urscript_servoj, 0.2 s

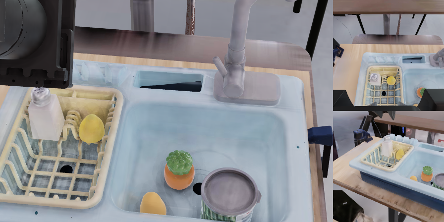R joints 2 77 77 -44 1 0, 350 8 232, 73 0 -69, 2 -100 1, 37. Camera -9 -156 603, 66 8 -75, 12 -99 0
servoj([0.0309, 1.3425, 1.3495, -0.7678, 0.0179, 0.0006])
rq_move(126)

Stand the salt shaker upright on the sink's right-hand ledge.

servoj([0.1156, 1.6703, 1.6016, -0.9793, 0.0635, 0.1020])
rq_move(109)
